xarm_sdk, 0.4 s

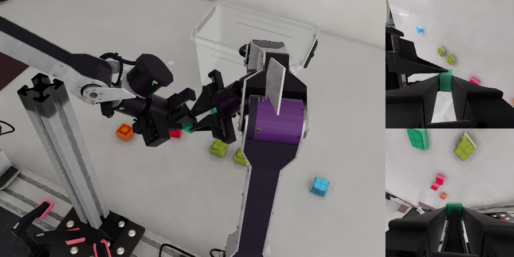R 267 -67 124, -30 67 -68, -79 -58 -22, 31. L 261 -61 125, 53 -48 -70, -30 66 -69, 20. Camera -206 -311 735, 57 30 -76, 46 -89 0
right.set_servo_cartesian([267.0, -66.9, 123.9, -162.1, 44.0, -41.1])
right.set_gripper_position(297)
left.set_servo_cartesian([261.1, -61.1, 125.0, -135.6, 11.9, -143.9])
left.set_gripper_position(192)

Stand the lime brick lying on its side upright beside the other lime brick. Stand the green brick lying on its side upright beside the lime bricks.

right.set_servo_cartesian([266.5, -66.9, 123.9, -162.3, 44.1, -41.2])
right.set_gripper_position(0)
left.set_servo_cartesian([261.4, -61.0, 125.3, -135.5, 12.0, -143.8])
left.set_gripper_position(495)
